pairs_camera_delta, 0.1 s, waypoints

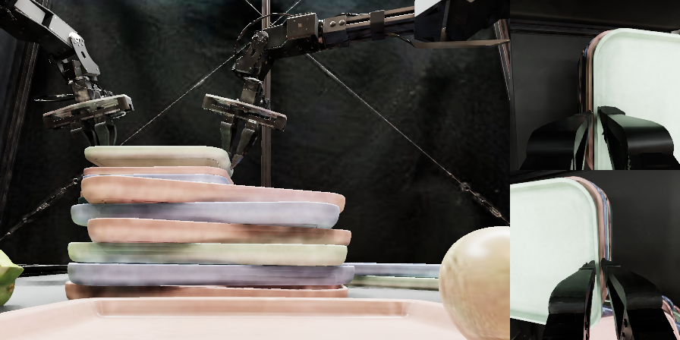R -46 -13 600, -29 96 6, 94 29 -15, 5. L -278 -14 612, 27 96 5, 96 -28 3, 5. Camera 36, 1 -97 26

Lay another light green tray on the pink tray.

R: position x=+1 y=+16 z=-5 rotation rx=+0.9 ry=+1.2 rz=-1.2 grip=-5 | L: position x=+1 y=+17 z=-1 rotation rx=+0.6 ry=+1.1 rz=-1.0 grip=-5
